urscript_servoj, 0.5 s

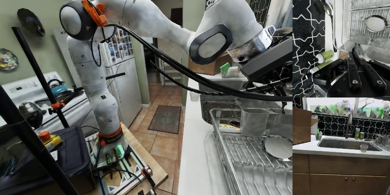R joints 0 -2 -49 -121 -1 157 -89, 517 444 207, 46 40 -79, -59 -52 -61, 8. Camera 572 -78 410, -77 46 -44, 56 82 -13
servoj([-0.0076, -0.0321, -0.8521, -2.1174, -0.0223, 2.7487, -1.5593])
rq_move(232)

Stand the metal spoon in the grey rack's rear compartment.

servoj([-0.0074, -0.0288, -0.8556, -2.1610, 0.0008, 2.8007, -1.5782])
rq_move(255)
